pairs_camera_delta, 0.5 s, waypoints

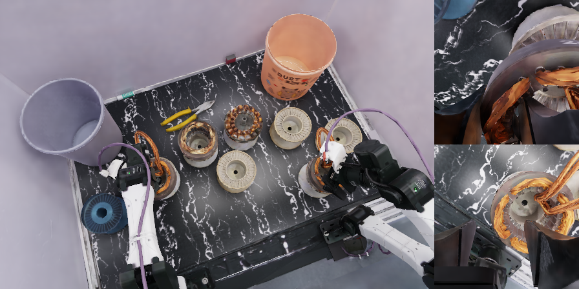R 338 101 847, -47 -1 88, 52 -81 27, 57. L -223 159 913, -34 28 90, 39 -83 40, 35. Camera 1045, 0 -31 -95

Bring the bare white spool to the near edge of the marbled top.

R: position x=+0 y=+0 z=+0 grip=-1 | L: position x=-6 y=-25 z=-13 rotation rx=+6.9 ry=-2.0 rz=+0.1 grip=-35
